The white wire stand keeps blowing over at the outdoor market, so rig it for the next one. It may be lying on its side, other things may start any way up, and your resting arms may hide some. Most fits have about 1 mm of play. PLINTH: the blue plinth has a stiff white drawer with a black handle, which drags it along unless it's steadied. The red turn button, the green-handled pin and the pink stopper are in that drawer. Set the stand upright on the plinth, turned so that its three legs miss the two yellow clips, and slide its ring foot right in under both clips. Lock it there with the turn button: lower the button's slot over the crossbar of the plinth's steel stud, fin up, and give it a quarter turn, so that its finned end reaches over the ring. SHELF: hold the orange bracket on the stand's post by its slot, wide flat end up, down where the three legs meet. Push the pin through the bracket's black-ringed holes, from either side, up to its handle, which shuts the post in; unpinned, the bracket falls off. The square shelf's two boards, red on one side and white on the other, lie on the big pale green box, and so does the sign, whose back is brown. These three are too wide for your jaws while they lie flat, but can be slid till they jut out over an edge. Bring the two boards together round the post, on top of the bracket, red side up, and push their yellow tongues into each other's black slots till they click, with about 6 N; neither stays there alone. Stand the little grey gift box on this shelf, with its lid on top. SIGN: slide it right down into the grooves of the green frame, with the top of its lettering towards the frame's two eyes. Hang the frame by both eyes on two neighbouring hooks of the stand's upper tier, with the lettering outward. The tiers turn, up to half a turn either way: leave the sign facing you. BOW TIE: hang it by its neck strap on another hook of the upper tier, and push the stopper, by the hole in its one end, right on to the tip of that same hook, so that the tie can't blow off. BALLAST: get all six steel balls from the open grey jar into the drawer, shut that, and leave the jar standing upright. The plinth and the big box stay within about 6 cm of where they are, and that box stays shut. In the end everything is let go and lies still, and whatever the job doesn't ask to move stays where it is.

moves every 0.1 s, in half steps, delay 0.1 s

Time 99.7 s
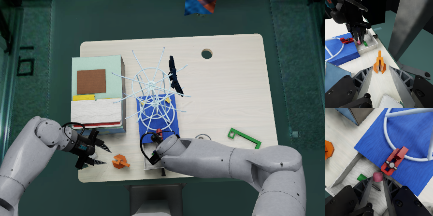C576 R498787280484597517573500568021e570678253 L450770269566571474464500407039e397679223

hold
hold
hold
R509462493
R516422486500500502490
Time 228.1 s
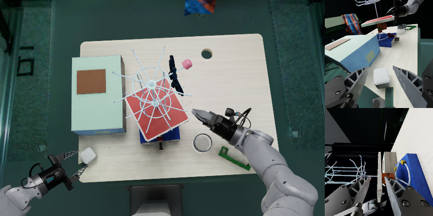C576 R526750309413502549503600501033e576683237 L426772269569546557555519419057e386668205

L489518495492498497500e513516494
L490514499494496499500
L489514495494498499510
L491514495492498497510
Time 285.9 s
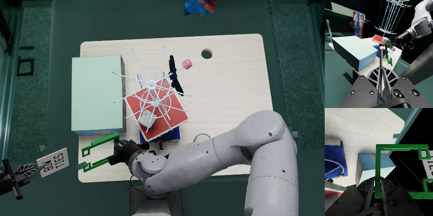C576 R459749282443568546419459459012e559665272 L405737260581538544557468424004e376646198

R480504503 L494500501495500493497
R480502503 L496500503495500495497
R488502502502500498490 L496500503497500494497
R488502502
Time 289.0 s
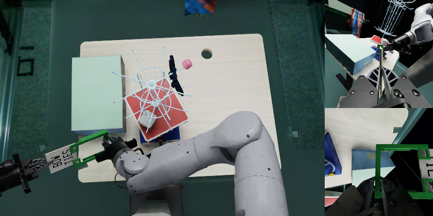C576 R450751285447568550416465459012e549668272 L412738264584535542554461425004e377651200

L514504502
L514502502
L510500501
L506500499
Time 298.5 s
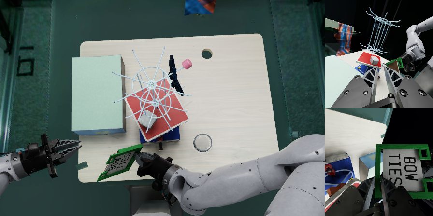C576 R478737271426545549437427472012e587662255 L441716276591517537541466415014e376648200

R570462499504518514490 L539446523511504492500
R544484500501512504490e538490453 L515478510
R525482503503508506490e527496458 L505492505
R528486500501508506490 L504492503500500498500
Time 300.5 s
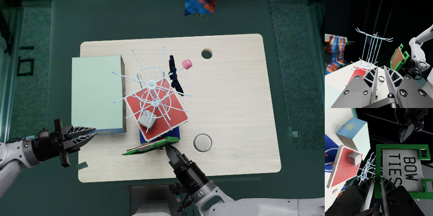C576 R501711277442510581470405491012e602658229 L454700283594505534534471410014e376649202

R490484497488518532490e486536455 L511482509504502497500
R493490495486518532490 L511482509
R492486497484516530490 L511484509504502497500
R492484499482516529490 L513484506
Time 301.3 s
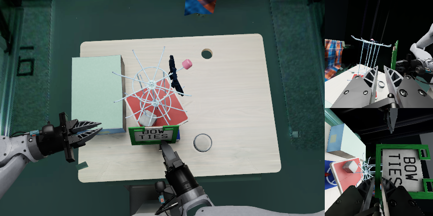C576 R499703277457518589503402521012e600665220 L459693285595501532531474408014e377651203

R502504498 Le503508496
R502502498
hold
hold
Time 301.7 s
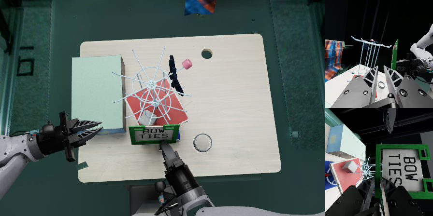C576 R499703277458518589504402522012e600664220 L460693285595501532531474408014e377652202

R500504502
R501506504
R499506508
R499506508
R499506508e500502486
R499508508e500502482
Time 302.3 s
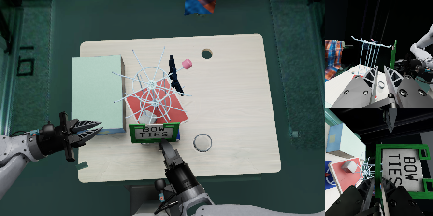C576 R499703279458518589504402521012e600665220 L460693285595501532531474408014e377652202

R501510506496500501490
R501508506
R501506506
R501506508
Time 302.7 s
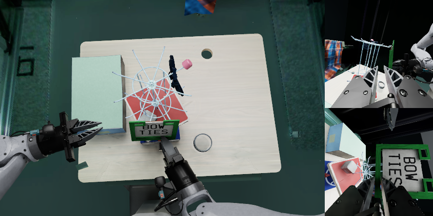C576 R499704280457519588504403523012e600665218 L460693285595501532531474408014e377652202

R499508508e496506484
R499508508e495506480
R501510506
R501508506
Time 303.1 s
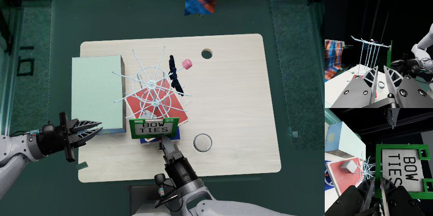C576 R498705282457519588504403522012e599666216 L460693285595501532531474408014e377652202

R499508506
R499508508
R499508508502500500490e494508487
R499508508e494508483
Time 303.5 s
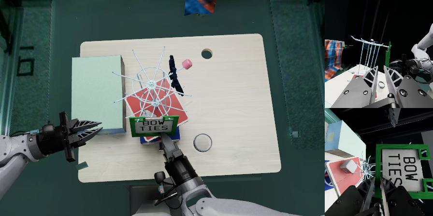C576 R498706284457518589504403522012e599666216 L459693285595501532531474408014e377652202

R501508506
R501506506502500500490
R499506508504500499490
R499504508506500501490
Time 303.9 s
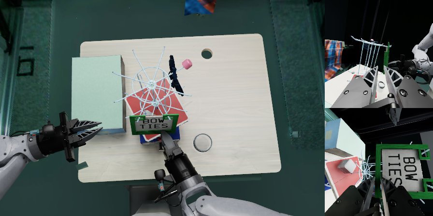C576 R498707285457517589504402520012e598668214 L459693285595501532531474408014e377652202

R499502510506500501490e492510485
R499506508e492510483
R501508506502502500490
R499506508504500499490
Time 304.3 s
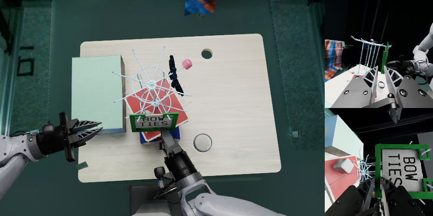C576 R498707287458513590504401516012e597669212 L459693285595501532531474408014e377652202

R499504506504500499490
R499502508506500501490
R499504508506500501490
R499504510506500499490
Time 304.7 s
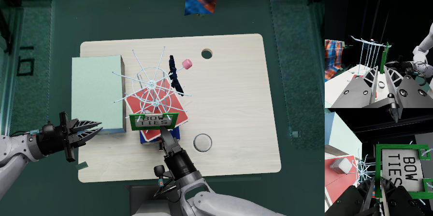C576 R498708289458509590505401512012e595671212 L459693285595501532531474408014e377652202

R499504510506500499490e488512487
R499504510506502501490e488512483
R501510508504502501490
R499506506506500499490
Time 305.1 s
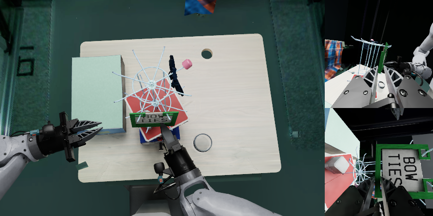C576 R498708291458505591505400508012e594673210 L459693285595501532531474408014e377652202

R499504508506500499490
R499502508506500501490
R501502506
hold
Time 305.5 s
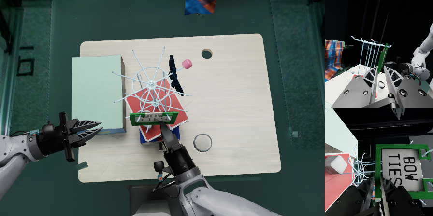C576 R498709292458501591505400504012e593674210 L459693285595501532531474408014e377652202

hold
hold
R500502500500500500514
R500502500500500500506
hold
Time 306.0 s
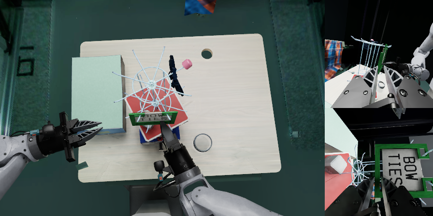C576 R498709292458501591505400503017e592674210 L459693285595501532531474408014e377652202

hold
hold
hold
hold
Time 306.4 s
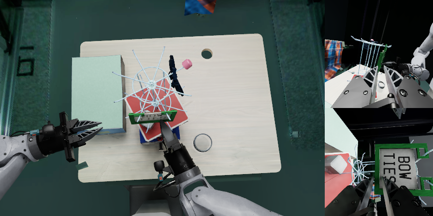C576 R498709292458501591505400503018e592674210 L459693285595501532531474408014e377652202

R502500488
R505500477
R508502469
R508502469
R505502479
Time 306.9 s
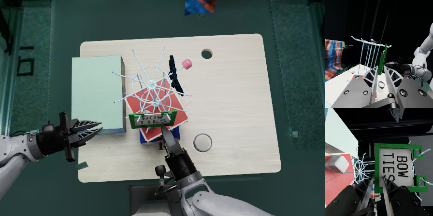C576 R499709287458501591505400503018e594672208 L459693285595501532531474408014e377652202

R507500479
R513498476500498498500
R515502474
R513502476498496500500
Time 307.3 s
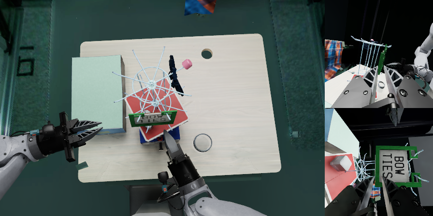C576 R501709284457501591505400503018e595670207 L459693285595501532531474408014e377652202

R510502481
R512502484500496498512e510484487
R513500488500494500512e513482488
R515502490498494500506
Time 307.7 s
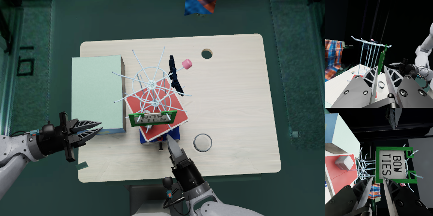C576 R503709281455501589505400504026e598667206 L459693285595501532531474408014e377652202

R515502490
R513500492500496498500
R511500492
R511500492500496500500
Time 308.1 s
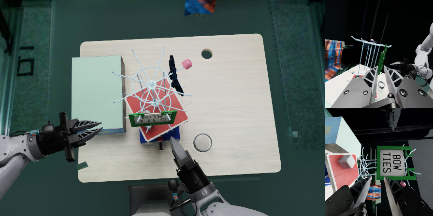C576 R506709279452502588505400504029e600664206 L459693285595501532531474408014e377652202

R509500493
R509502495500496498500
R509502493
R509500495500496500500
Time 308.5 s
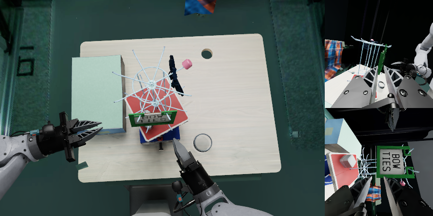C576 R508709278450501586504400504029e602661206 L459693285595501532531474408014e377652202

R507500495
R509500495500496498500
R509502493
R509500495500496500500
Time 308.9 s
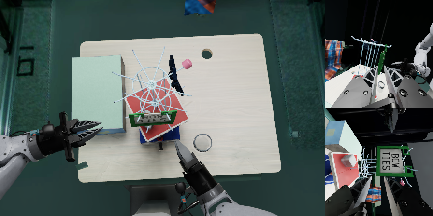C576 R509709277448502585504400504029e603659207 L459693285595501532531474408014e377652202

R509500493
R509502495
R503504496
R502502498
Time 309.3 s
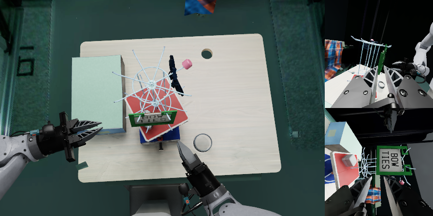C576 R511709276446501584505400504029e604657207 L459693285595501532531474408014e377652202

hold
hold
hold
hold
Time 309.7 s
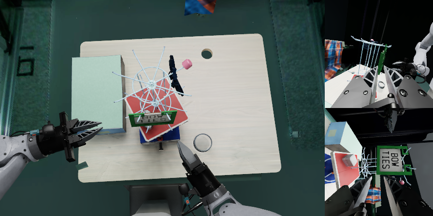C576 R511709276446501584504400504029e604657207 L459693285595501532531474408014e377652202

hold
hold
hold
hold
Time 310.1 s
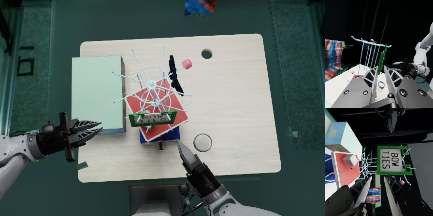C576 R511709276446502584504400505029e604657207 L459693285595501532531474408014e377652202

hold
hold
hold
hold
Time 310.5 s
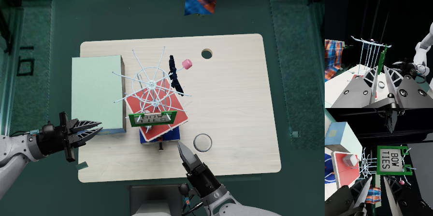C576 R511709276446501584504400505029e604657207 L459693285595501532531474408014e377652202

done
